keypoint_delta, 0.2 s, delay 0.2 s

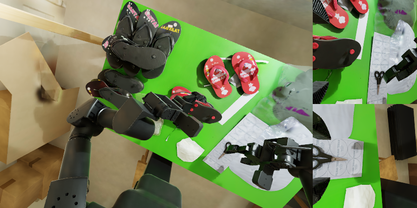R 248 693 -411, -35 74 -57, -86 -1 52, 72. L 53 617 -183, 56 77 -30, -47 0 -88, 103. Camera 781, -19 95 -24, 98 20 0

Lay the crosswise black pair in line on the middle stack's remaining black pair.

R500500500504500498496500502 L488505518499501503495505495
